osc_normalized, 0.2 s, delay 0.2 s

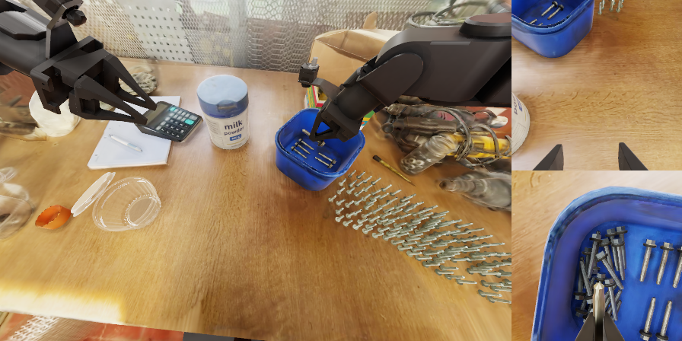R 475 -93 149, 12 33 -94, 88 -47 -6, 4. L 424 218 238, -4 -78 -63, -100 3 2, 33. Base. Camera 218 26 410, 52 2 -85, 6 -100 1

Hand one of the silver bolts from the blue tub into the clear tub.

[-0.058, 0.163, 0.000, 0.115, -0.066, 0.094, 1.00, 0.011, -0.094, -0.064, -0.072, 0.011, -0.029, 0.33, 0.000, 0.000, 0.000]
